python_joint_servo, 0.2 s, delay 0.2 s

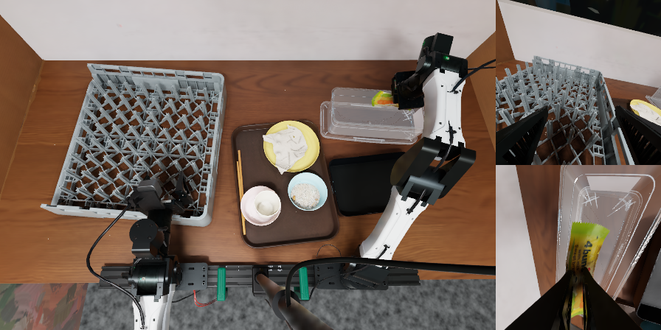R joints -17 132 128 -67 -1 69, 500 -411 154, 31 -8 -95, -95 -7 -30, 12. L joints 0 2 2 -9 0 -12, 241 252 180, 99 2 -15, 5 -98 21, 91. Camera 10 45 900, 35 -1 -94, -1 -100 1
right.servo_j([-0.303, 2.302, 2.229, -1.175, -0.013, 1.198])
right.gripper.move(0.012)
left.servo_j([-0.008, 0.028, 0.031, -0.160, 0.001, -0.206])
left.gripper.move(0.091)

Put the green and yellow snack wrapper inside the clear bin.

right.servo_j([-0.342, 2.414, 2.263, -1.162, 0.012, 1.183])
right.gripper.move(0.000)
